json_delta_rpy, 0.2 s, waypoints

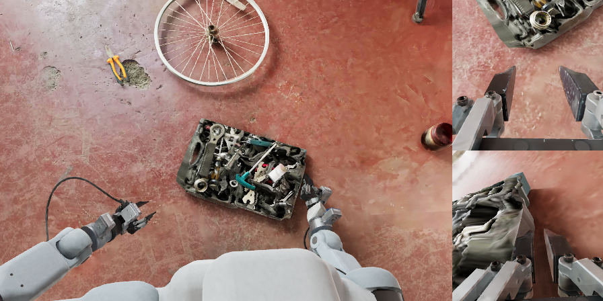R 364 -273 14, 88 5 -47, -19 -87 -45, 12. L 247 290 213, 39 -54 -74, -81 -58 -1, 42. Camera 120 47 1452, 24 -1 -97, -5 -100 0

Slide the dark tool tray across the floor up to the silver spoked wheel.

{"right": {"position": {"x": 14.5, "y": 24.8, "z": 12.0}, "rotation": {"roll": 1.3, "pitch": -1.7, "yaw": 1.9}, "grip": 0.15}, "left": {"position": {"x": 0.0, "y": -0.1, "z": -0.1}}}
